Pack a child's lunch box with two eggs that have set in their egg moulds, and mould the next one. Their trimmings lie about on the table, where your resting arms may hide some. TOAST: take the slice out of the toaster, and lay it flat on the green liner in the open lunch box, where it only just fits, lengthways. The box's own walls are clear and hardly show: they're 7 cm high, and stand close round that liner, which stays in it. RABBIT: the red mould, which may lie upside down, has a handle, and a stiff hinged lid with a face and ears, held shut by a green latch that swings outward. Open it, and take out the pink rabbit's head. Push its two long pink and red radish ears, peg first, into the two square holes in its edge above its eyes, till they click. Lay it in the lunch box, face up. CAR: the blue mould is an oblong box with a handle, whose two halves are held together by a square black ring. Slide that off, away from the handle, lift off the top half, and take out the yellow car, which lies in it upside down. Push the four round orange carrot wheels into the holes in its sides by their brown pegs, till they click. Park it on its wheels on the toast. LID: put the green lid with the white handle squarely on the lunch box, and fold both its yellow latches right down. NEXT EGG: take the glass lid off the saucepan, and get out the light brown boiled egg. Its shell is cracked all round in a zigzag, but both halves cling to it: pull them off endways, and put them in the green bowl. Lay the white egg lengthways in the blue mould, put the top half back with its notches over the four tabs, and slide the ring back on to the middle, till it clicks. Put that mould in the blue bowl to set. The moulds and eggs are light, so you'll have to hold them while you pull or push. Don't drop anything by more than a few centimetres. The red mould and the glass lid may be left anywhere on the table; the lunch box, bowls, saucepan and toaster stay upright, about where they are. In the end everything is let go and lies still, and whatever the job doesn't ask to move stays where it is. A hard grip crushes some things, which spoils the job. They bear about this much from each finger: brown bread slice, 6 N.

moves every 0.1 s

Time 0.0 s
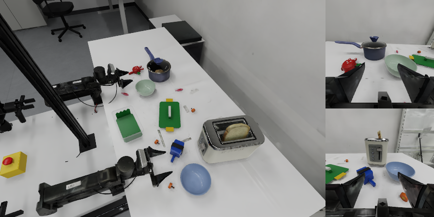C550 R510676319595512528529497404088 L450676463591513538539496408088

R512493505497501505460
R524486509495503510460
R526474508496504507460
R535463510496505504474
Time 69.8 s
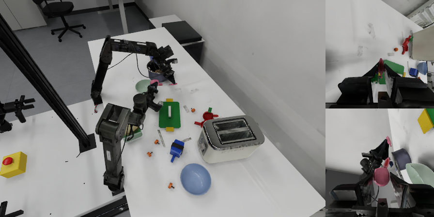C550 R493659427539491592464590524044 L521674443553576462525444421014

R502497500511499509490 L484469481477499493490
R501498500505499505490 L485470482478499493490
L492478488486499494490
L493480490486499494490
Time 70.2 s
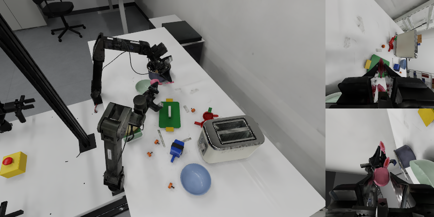C550 R493659427539487591459586530044 L516666437558562447522426437014

L492481490485499495490
L492481491486500495490
L494482493486500494490
L494484493485500494490
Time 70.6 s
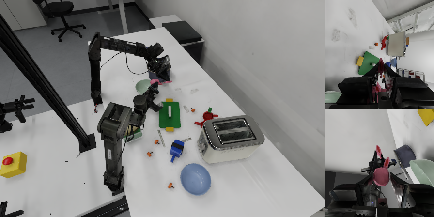C550 R493659427539487591458586530044 L513662434561549438520415452014

L495485494486500495490
L495486495492500496490
L494489496496500497490
L493492497
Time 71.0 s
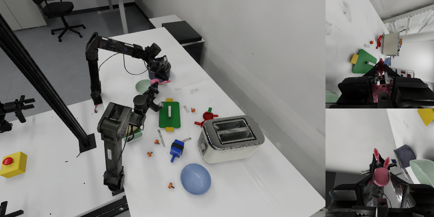C550 R493659427539487591458586530044 L511660433562541434518410460014

L493493497
L494493498
L497493499
L498494499
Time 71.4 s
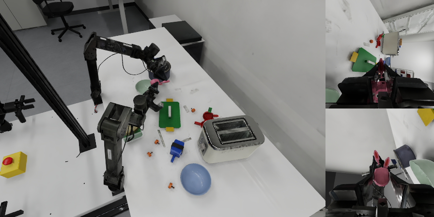C550 R493659427539487591458586530044 L509660432563541434518410461014

L499495499
L499495499
L500494500
L499494500
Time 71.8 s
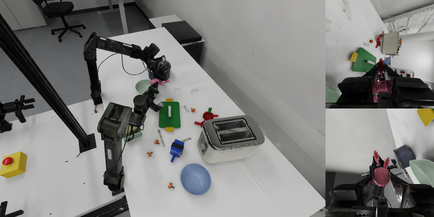C550 R493659427539487591458586530044 L509659432563541434518410461015

L500495500
L500497500
hold
hold
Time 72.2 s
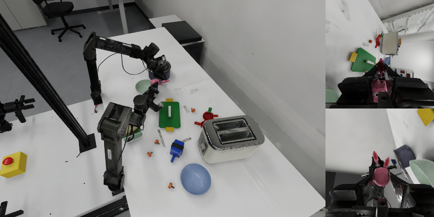C550 R493659427539487591458586530044 L509659432563540433517409461015

L498499501499498501490
L497499503499496503490
L496500503499496503490
L495503502500496503490
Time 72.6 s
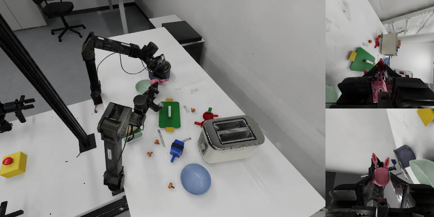C550 R493659427539487591458586530044 L508657432564540434518409463015

L497504502500497503490
L499503501
L500503501
L500503501
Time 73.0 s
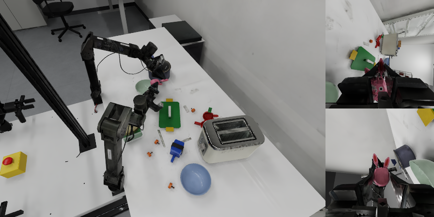C550 R493659427539487591458586530044 L507657433565541435520409463015

L500503501
L500503501
L500502500
hold
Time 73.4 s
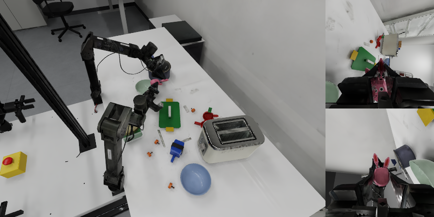C550 R493659427539487591458586530044 L507658433565541436521410463015

hold
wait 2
L497501499501500500490
L495502499502499500490
L493501498
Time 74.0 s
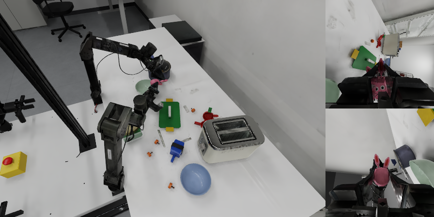C550 R493659427538487591458586529044 L506658433565543437522410462015

L493499498
L494499497
L495499497
R502499499 L494499498
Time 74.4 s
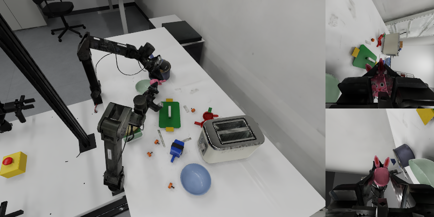C550 R493659427538488592458586529044 L503658432565543438522410462015

R502499499 L493499497
R502500499 L496499498
R502500499 L500500499
R502499499
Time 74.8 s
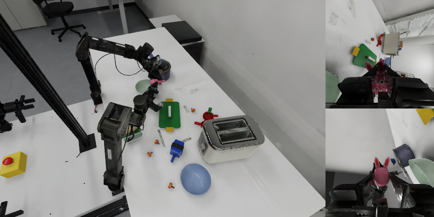C550 R493659427538488592458586529044 L502658431566543438522410461015

R502499499
R502500499
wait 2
L500500500500501501514
L500500500500501501507
L499500500
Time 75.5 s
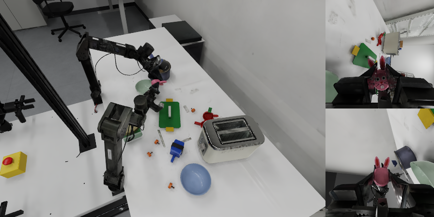C550 R495659426541487591459586531044 L502658431565543437523410462023

R494501502 L500497502501500498500
R493501503 L494493508
R494501502 L489490513
R496501502 L479486513501497500500
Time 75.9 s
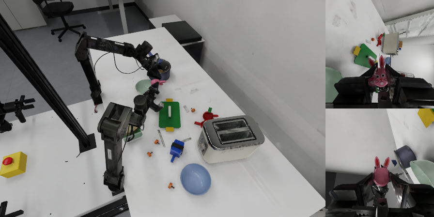C550 R494659427540487591458586530044 L499656434566543438522410462022

L474485510501495502500
L481489506501496502500
R499498500500503499490 L484493501501494503500
R499496500500506499490 L484496498502493504500
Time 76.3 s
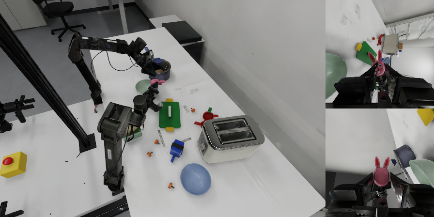C550 R493659427540487591459586530044 L492652435568545442526411462022

R500495500500507498490 L484492497502493503500
R503494499500507498490 L487494498501493503500
R503494499500506498490 L489497499501494504500
R503494499501505499490 L491497499501495503500
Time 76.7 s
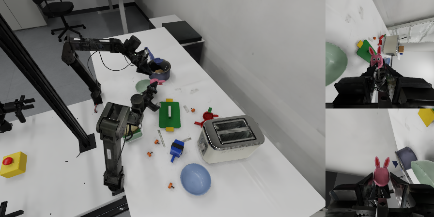C550 R493658427545487588462587533044 L487649434570547447531412462022

R502494500501504499490 L493498499501496502500
R502492499501507498490 L496499500500497501500
R501491499500510497490 L498500501
R501490499500511497490
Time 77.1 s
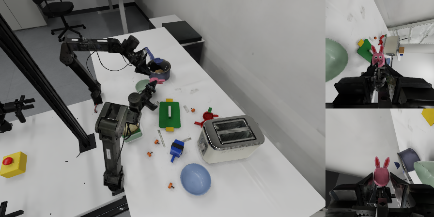C550 R492656427552485584466587536044 L486649433571548448532413463022

R502492499500509498490 L500499502
R503496499500505499490 L500500502
R503499499 L500500502
R503499500
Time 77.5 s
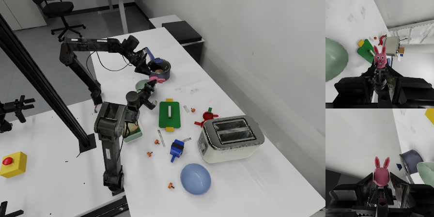C550 R492654427556484582469587538044 L486649433571548449533413463022

R503499500
R503499500
R502500500
hold
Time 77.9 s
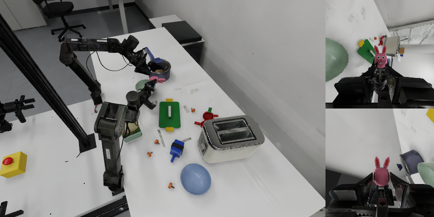C550 R492654427556484581470587538044 L486649434571548449533413463022

hold
hold
L500500500500500500531
L500500500500500500531
L500500500500500500519
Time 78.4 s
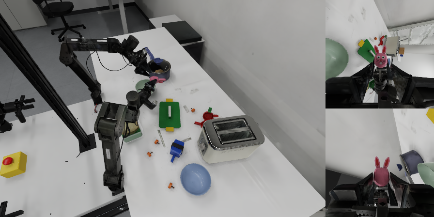C550 R493654427556484581470587538044 L486649434571548449533413463050

hold
hold
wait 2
L505503496501500502500
L509505493
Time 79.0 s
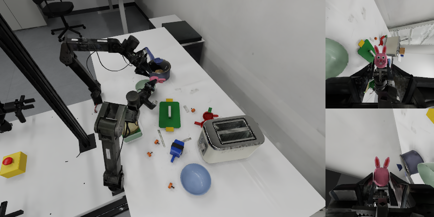C550 R493654427556484581470587538044 L486649433571549450534414463052

L510506492501501503500
L509504494
L506501497
L505501497
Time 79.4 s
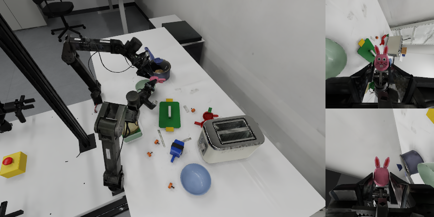C550 R493654427556484581470587538044 L488651431569552449536415462052

L507502497
L508503496
L508504496
L506503496
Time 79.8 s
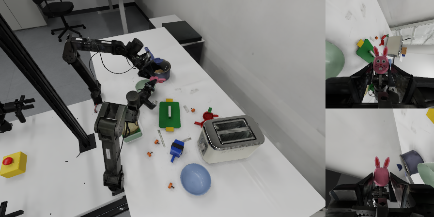C550 R493654427556484581470587538044 L491652430569551450536415462052

L504502497
L502501499
hold
hold
hold
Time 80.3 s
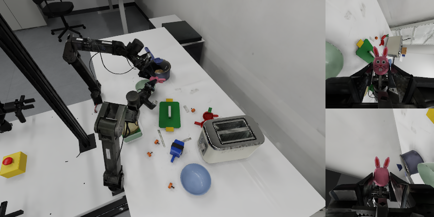C550 R493654427556484581470587538044 L491652429569551450535415462052

hold
L501500499500500500460
L500500499500500500460
L500500499500501500460
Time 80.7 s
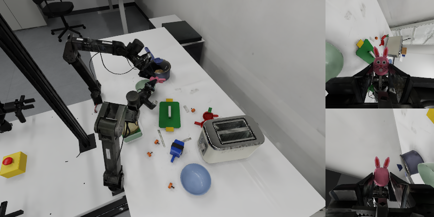C550 R493654427556484581470587538044 L491653429570551450535415462044

L500500499500501500460
L500500499500500500460
hold
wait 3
R500500500500500500514
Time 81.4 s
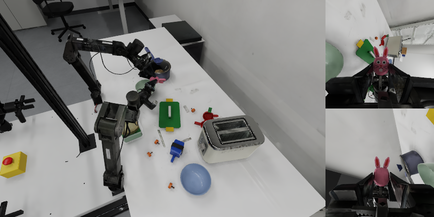C550 R493654427556484581470587538044 L492653429570551450535415462044

R500500500500500500512
R491503487500500500510
R483506475
R484505477
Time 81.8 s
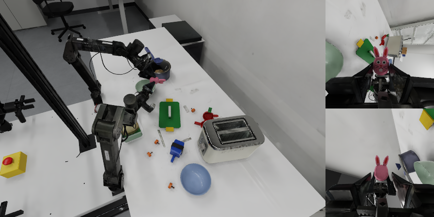C550 R489655422556484581470587538054 L491653429569552450536415462044

R492502482496498495500
R498502483490496491500
R501503482486493487500 L495502493507501502490
R501506483484491486500 L490505484514502505490
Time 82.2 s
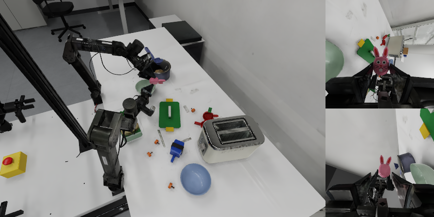C550 R489654415551487585478594528054 L490654427568555452537417458044

R502509481483491486500 L484508474518503506490
R502510480484491487500 L481510472518502506490
R501509485488494491500 L485509480514501504490
R501510486489494492500 L486509481512500504490
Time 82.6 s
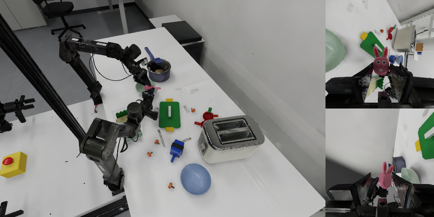C550 R491656408542494591490599511054 L484657417562568461540430441044

R502510483488494491500 L485509476513500504490
R504510480488494490500 L482510473513500505490
R502511480488493491500 L482510473513500504490
R502512479488493491500 L482510474513499504490
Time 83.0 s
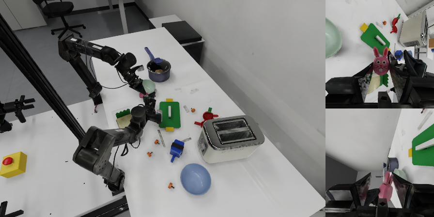C550 R493657400536501593501600498054 L477660405557577471541442430044

R503511478488493491500 L482510473513499504490
R501509486492495494500 L489507485508498503490
R500510485492495494500 L489508486509498503490
R502511480490495493500 L486509480511499503490
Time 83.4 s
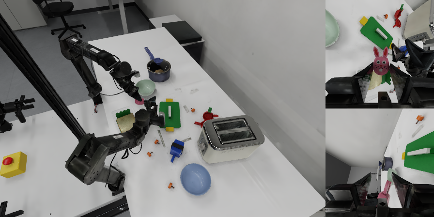C550 R495660394531508595511599488054 L472663396554582479543452423044

R504511476489494491500 L481511472513500504490
R501510485492495494500 L488508485509498503490
R500511483491495494500 L489507487510498503490
R503511477490494492500 L486508482513499503490
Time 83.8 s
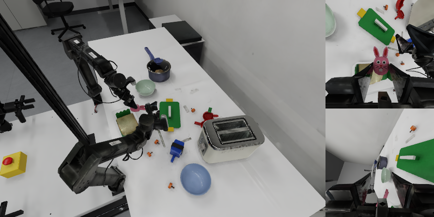C550 R497662386527516595521595478054 L466666387550586488543464417044

R505512474489494491500 L481511475514500504490
R504515471488493490500 L480512476516499505490
R504515467487492489500 L481511478519499505490
R503512474489493491500 L486509486516499504490
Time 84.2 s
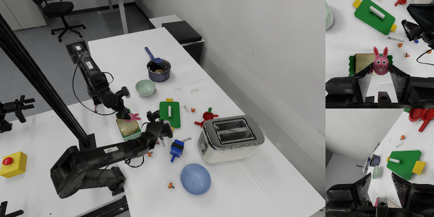C550 R500666375524526594534588467054 L459670375544590502542481411044

R502511475489492491500 L488508493516499504490
R504511470488492489500 L490505493518499504490
R503510475490493491500 L491505495516500503490
R502511475490492491500 L494504503511500501490
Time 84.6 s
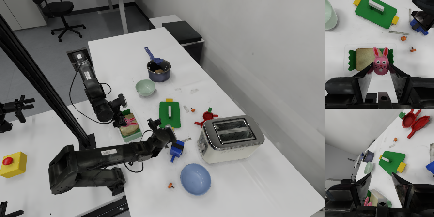C550 R503670365520537591546578458054 L455672369539591515542497409044

R504512470489491489500 L500500509506499499490
R503510475491493491500 L502499507504499499490
R501511475490492491500 L501500506504499499490
R504511471488491489500 L501500506504499499490
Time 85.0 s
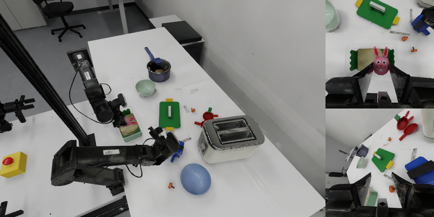C550 R506674355519547586558566452054 L455672370539590516543498410044

R502509477491493491500 L501500506504500499490
R500511477490492490500 L501500504
R503511472489491488500 L500500502
R502508480492493492500
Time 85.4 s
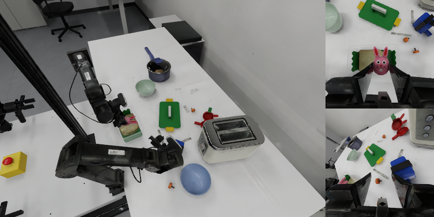C550 R508679345518556581569551449054 L455672371540590519543500410044

R501510480490493491500
R504511475488492489500
R506514470485491487500
R503513474486491488500
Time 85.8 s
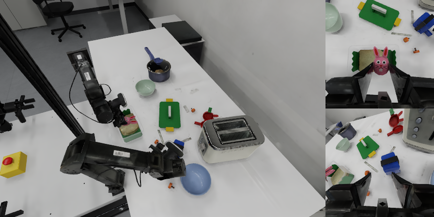C550 R510683335520565573579533449054 L455672371540590519543500410044

R501508483490493491500
R500507487492494492500
R501506488492495493500
R501507488492495494500
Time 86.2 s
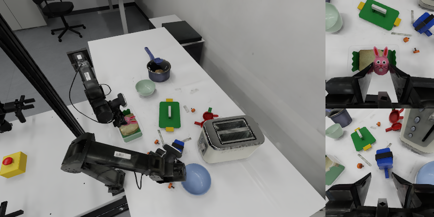C550 R512686330522571567586518452054 L455672371540590519543500410044

R500506491494496495500
R499504493495497496500
R499504494495497495500
R499505494494497495500
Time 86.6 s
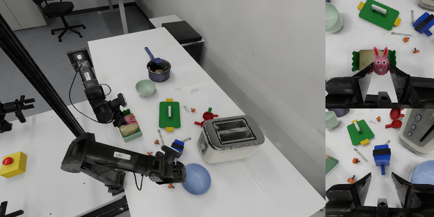C550 R513688327525574562589508455054 L455672371540590519543500410044

R499505494494496495500
R499505494495497496500
R498503497497498498500
R498502499
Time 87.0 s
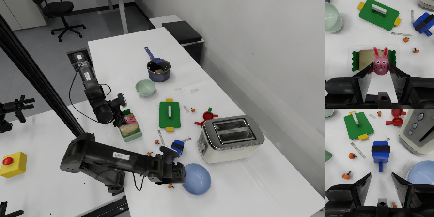C550 R513689325527577558591500458054 L455672371540590519543500410044

R498501501
R497500501
R497500501
R497500501
R497501501
R497500501
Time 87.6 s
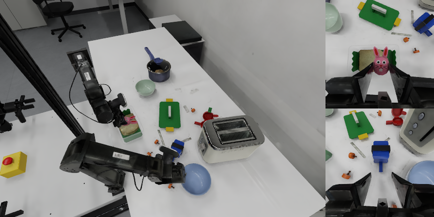C550 R513689325527577558591500459054 L455672371540590519543500410044

R498500501
hold
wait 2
L499512501501499498490
L499523502501498496490
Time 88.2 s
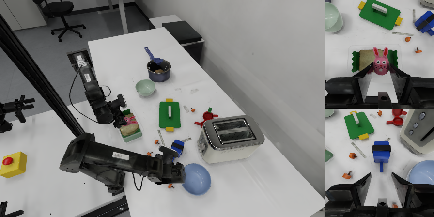C550 R513689325526577558591500458054 L455674372541589520543501409044

L500517500499498497490
L502512497497499497490
L503512497498499498490
L502515498
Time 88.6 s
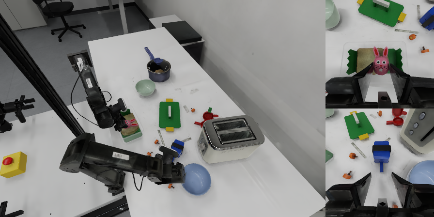C550 R513689325526577558591500458054 L454682372542588522544501410044

L502510497
L502509498
L502508498
L501508499
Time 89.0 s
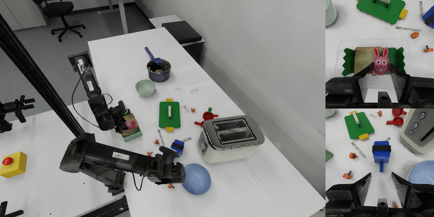C550 R513689325526577558591500458054 L454685372542588522544501410044

L502508498
L502508498
L502508498
L501506499
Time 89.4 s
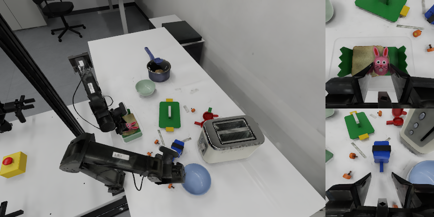C550 R513689325526577558591500458054 L454688372542588521544501410044

L501503499
L501502499
hold
hold
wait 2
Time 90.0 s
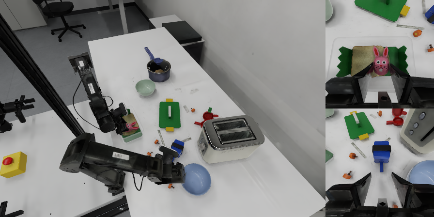C550 R513689325526577558591500458054 L455689372543588521544501410044

R503507507500500500476 L501500499499500500514
R506514513500500500476 L501501499499500500508
R509515514500501500485 L499493499499500500506
R510513510 L497484499
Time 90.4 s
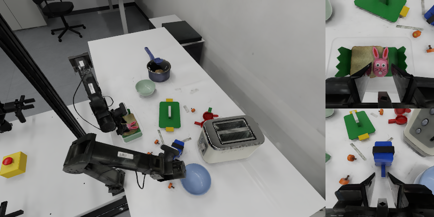C550 R513693329525576560591502459031 L455689372543588521544500410052

R509511507 L496474499
R507510505 L495471500
R506508503 L495475501
R504504500 L495480502
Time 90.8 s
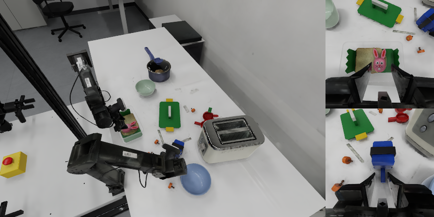C550 R515697332525576560591503458031 L454679371543588520544499410052

R503502499 L496483502
R502501498 L497485501
R502501498 L497488501
R502501498 L497490501
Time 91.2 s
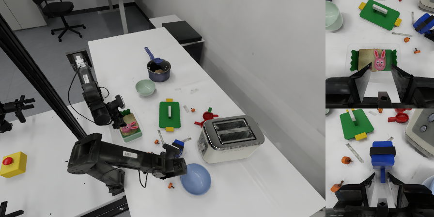C550 R515697332525576559591502458031 L454674371543588520544499410052

R502501498 L497491501
R502500499 L497491500
L497492500
L497494501
